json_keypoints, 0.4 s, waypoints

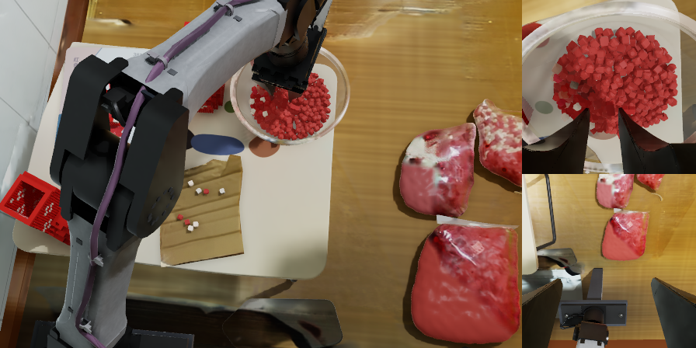R 273 -273 323, 47 0 -88, 1 -100 1, 87. L 409 22 51, 23 -6 -97, -29 -96 -1, 27. Camera 50 -4 737, 30 7 -95, 8 -100 -4
{"right": {"points": [216.8, -273.0, 429.5, 272.6, -219.7, 323.1, 273.5, -326.7, 323.8]}, "left": {"points": [380.8, 29.9, 167.9, 401.8, -0.3, 51.3, 415.7, 44.7, 51.6]}}

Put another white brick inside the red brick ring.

{"right": {"points": [216.8, -273.0, 429.6, 272.7, -219.7, 323.3, 273.6, -326.7, 323.9]}, "left": {"points": [301.5, 80.4, 219.6, 312.8, 43.6, 103.4, 341.1, 82.1, 103.8]}}
